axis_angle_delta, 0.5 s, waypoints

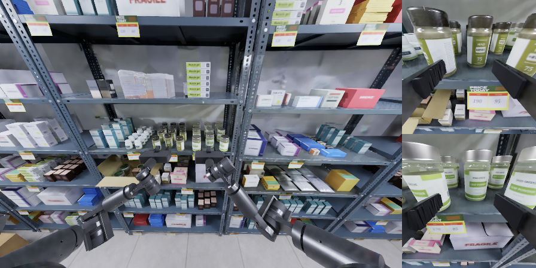R 719 -47 48, 99 0 -17, 0 -100 0, 80. L 725 276 45, 98 2 -17, 2 -100 0, 70. Base. Camera 52 0 496, 89 0 -45, 0 -100 0

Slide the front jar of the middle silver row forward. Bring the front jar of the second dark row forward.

right position: 0.4 -1.6 -0.1; rotation: 0.82 0.52 -0.23 0.1; gripper: 7.9
left position: 0.1 -1.3 0.1; rotation: -0.07 -0.19 0.98 0.6; gripper: 7.0
